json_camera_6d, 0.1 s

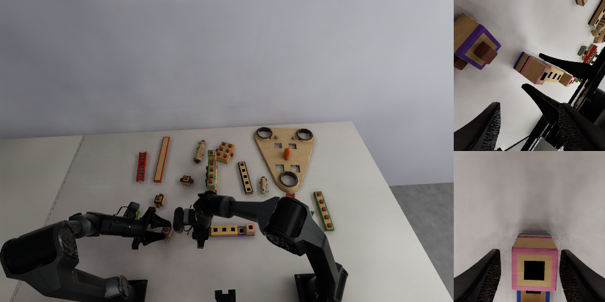R -102 290 855, -20 63 75, -3 -77 64, 50. L -214 268 798, 80 25 55, 45 -85 -28, 50. Camera 887, -3 -62 -79
{"right": {"position": [-0.102, 0.290, 0.855], "rotation": [-0.980, -0.105, -0.172, -0.029, -0.769, 0.639], "gripper": 0.050}, "left": {"position": [-0.214, 0.268, 0.798], "rotation": [-0.394, -0.467, 0.791, 0.453, -0.848, -0.275], "gripper": 0.050}}

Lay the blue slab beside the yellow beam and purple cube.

{"right": {"position": [-0.103, 0.288, 0.854], "rotation": [-0.978, -0.113, -0.177, -0.025, -0.772, 0.635], "gripper": 0.050}, "left": {"position": [-0.214, 0.268, 0.798], "rotation": [-0.394, -0.468, 0.791, 0.453, -0.848, -0.276], "gripper": 0.049}}
